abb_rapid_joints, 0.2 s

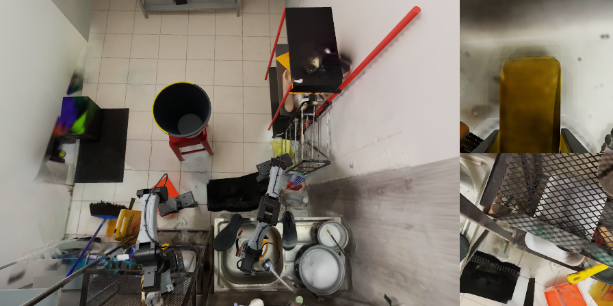R joints -13 78 98 -83 -7 -12, 280 -355 309, 47 1 -88, 0 -100 -1, 98. L joints -40 150 111 -31 -10 -16, 443 -29 -83, 36 -8 -93, -38 -92 -6, 37. Camera 119 -26 1382, -20 8 -98, 37 93 0
T_ROB_R: MoveAbsJ [-13.2,78.1,98.5,-83.4,-6.8,-11.6], vmax, fine, tool0;
T_ROB_R: g_MoveTo 98.2;
T_ROB_L: MoveAbsJ [-40.4,150.4,110.5,-30.5,-9.7,-15.8], vmax, fine, tool0;
T_ROB_L: g_MoveTo 37.1;

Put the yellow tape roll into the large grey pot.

T_ROB_L: MoveAbsJ [-40.6,146.2,109.5,-32.6,-10.1,-16.0], vmax, fine, tool0;
T_ROB_L: g_MoveTo 29.5;
